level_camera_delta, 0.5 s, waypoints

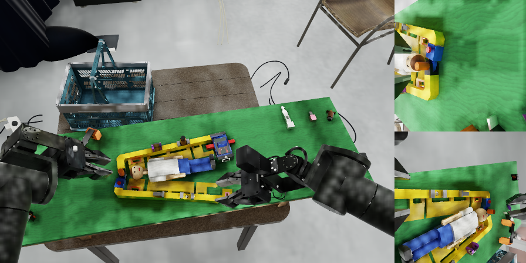R 63 733 299, -77 64 5, 6 0 100, 39. L -239 711 358, 62 77 16, -25 0 97, 27. Camera 937, 0 84 55, 100 0 0

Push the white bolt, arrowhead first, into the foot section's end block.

R510492504500506500501 L506487497521498525501
